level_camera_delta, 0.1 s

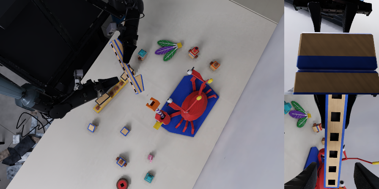R -110 738 210, 84 23 49, 33 -93 -13, 46. L -68 743 296, -17 8 -98, -38 91 14, 31. Camera 964, 0 98 21, 100 0 0

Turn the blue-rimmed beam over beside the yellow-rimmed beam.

R516514461490518504501 L534501490505485512469
